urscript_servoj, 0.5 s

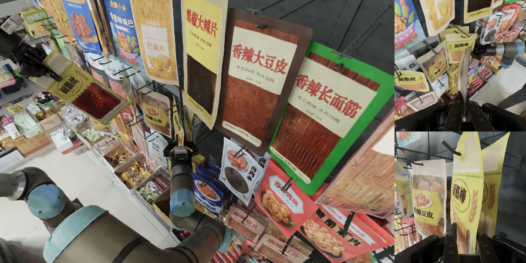R joints 101 -78 131 -223 -54 -185, 492 77 1128, 68 72 -14, 72 -69 0, 24. L joints 95 -125 81 -75 -116 -139, 243 346 1419, 45 -40 -80, -67 -74 0, 2. Camera 93 -370 1816, 50 45 -73, 67 -74 1
servoj([1.7582, -1.3623, 2.2840, -3.8925, -0.9495, -3.2324]) # right
rq_move(186) # right
servoj([1.6504, -2.1759, 1.4120, -1.3010, -2.0187, -2.4299]) # left
rq_move(248) # left

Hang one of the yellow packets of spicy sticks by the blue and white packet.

servoj([1.7755, -1.3566, 2.2758, -3.8901, -0.9728, -3.2279]) # right
rq_move(255) # right
rq_move(255) # left
